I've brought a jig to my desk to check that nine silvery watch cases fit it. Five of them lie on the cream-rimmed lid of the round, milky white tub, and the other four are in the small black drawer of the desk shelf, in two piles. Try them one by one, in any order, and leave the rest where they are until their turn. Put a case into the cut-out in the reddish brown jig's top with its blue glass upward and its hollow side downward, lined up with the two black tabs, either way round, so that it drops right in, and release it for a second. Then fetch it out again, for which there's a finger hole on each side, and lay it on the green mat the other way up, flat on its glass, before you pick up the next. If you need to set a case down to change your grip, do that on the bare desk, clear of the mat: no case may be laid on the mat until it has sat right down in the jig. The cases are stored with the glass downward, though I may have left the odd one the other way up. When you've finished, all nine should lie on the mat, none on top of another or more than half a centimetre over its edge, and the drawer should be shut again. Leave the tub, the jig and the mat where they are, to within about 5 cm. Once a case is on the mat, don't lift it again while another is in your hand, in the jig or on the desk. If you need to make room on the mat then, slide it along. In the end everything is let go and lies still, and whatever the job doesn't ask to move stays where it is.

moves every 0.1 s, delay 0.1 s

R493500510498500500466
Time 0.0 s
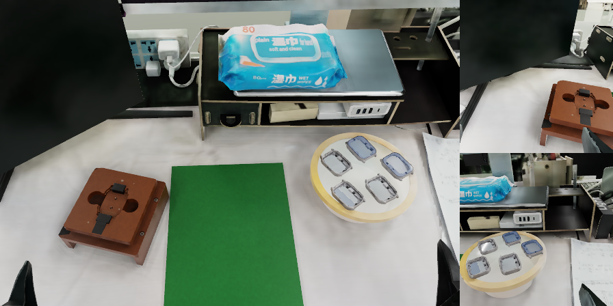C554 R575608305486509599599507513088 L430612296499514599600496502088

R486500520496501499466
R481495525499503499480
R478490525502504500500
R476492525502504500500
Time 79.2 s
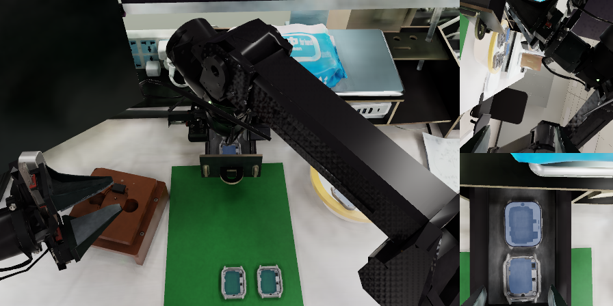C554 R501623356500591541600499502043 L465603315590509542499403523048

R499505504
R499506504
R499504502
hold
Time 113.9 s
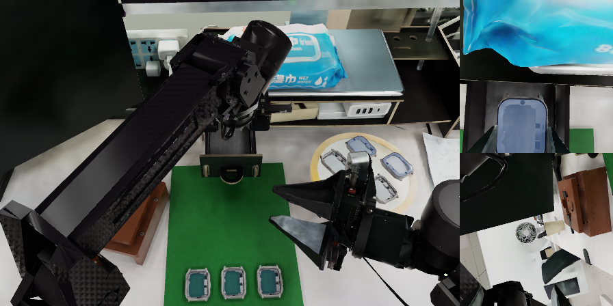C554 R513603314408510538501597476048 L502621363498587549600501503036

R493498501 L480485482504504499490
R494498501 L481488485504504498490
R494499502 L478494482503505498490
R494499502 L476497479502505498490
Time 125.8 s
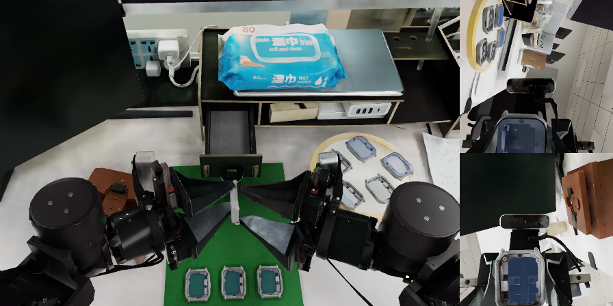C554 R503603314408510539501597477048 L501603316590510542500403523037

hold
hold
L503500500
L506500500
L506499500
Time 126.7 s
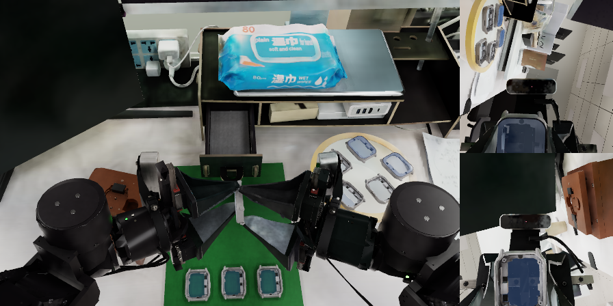C554 R503603314408510539501597476044 L503604316590510542500403523037

R500500500500500500489
R500499500501500500492
R500500500501500500493
R500500500501500500493
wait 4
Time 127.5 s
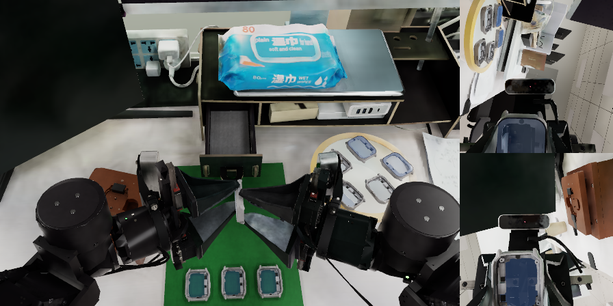C554 R503603314408510539501597477037 L503603316590510543500403523037

L499500501499500500514
L498501501499500499513
R508502501500500497490 L493501500499500500509
R515504501499500494490 L490500500
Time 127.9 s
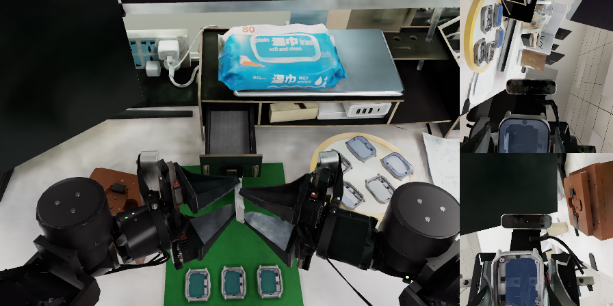C554 R504603314408509539501598478037 L503603316590510543500403524048

R518515502500499487490 L490501500
R516525502500497481490 L492502500
R512533502500497478490 L493502499
R509534502500497478490 L493501499
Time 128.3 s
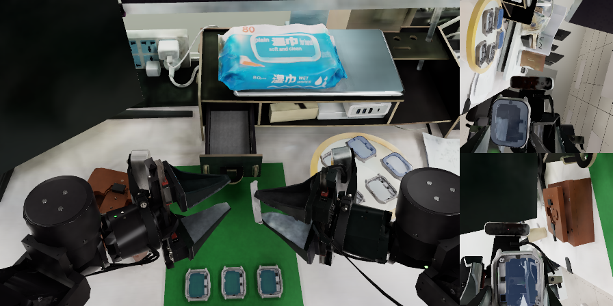C554 R509607315410521539514597480037 L500603316590510543499403524048

R507535502501497478490 L493501499
R506536503501498477490 L493501499
R505536502501498477490 L493502499
R505535502500498477490 L493502499
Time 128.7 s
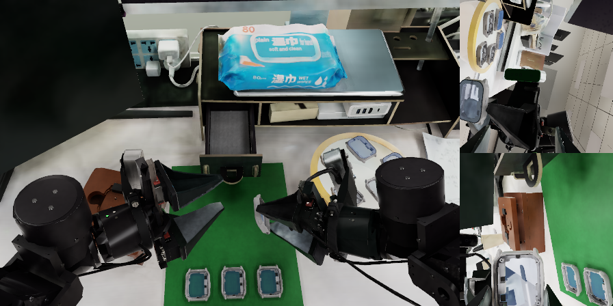C554 R512620317419545537543589485037 L497603316590510543499403524048

R505532501500498477490 L493502499
R505529501501498477490 L493501499
R505525500501498478490 L493501500
R505523500500498478490 L493502500
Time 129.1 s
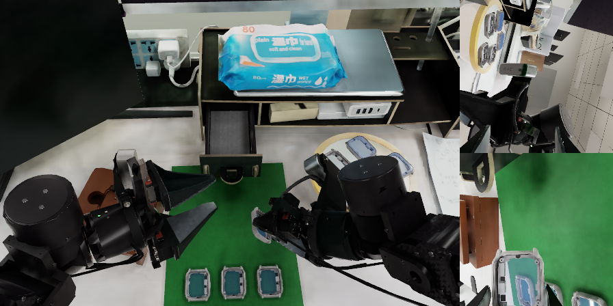C554 R512630318431563536564576489037 L496602316590510543499403524048

R505520499500498477490 L493502499
R506518498500499477490 L493501499501501500500
R507516498500499477490 L493501499
R507514498500499477490 L493501499
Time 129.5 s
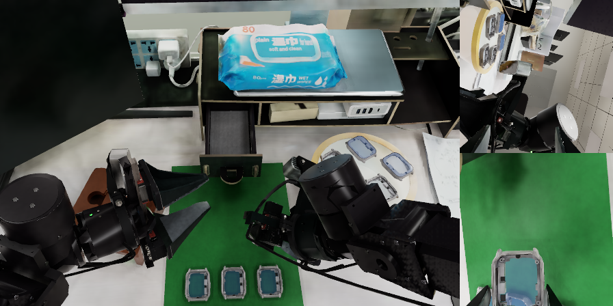C554 R512637319451579537584554495037 L493603316590510543499403524048

R507513498500499477490 L494500499
R508512497501499477490 L493500499
R509512497501499476490 L493500499
R509511498500499476490 L493501499
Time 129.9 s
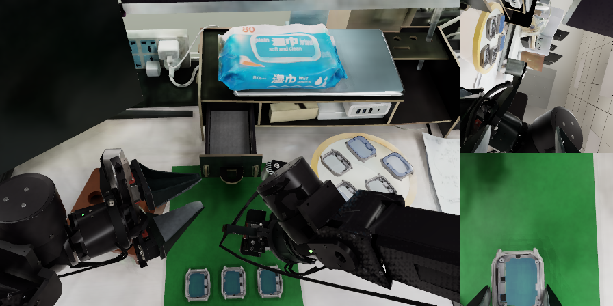C554 R513641319473588539596530500037 L491602316590510543499403524048

R509510498500499477490 L493501499
R510509497501500477490 L493502499
R509509497500500484490 L494501499
R509509497499501492490 L494502499
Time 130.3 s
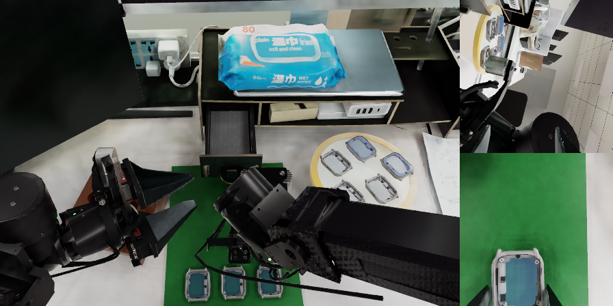C554 R513644319494591542600505503037 L489602317590509543499403524048

R508508498499502497490 L495502499
R507508499500502497490 L497502499
R506506499 L498502498
R506503499 L499501498
